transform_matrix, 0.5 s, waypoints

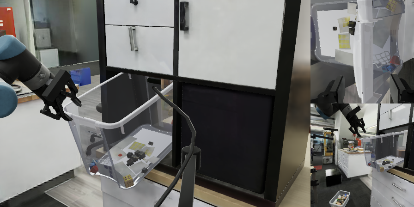R 489 33 270, 67 0 -74, -74 -1 -67, 48. Camera -113 -741 570, 77 57 -28, 59 -80 0
matrix: 0.004 -0.744 0.668 0.489 -1.000 -0.006 0.000 0.033 0.005 -0.668 -0.744 0.270; gripper: 0.048

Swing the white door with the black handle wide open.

matrix: 0.306 -0.485 0.819 0.593 -0.849 -0.529 0.004 -0.042 0.431 -0.697 -0.574 0.396
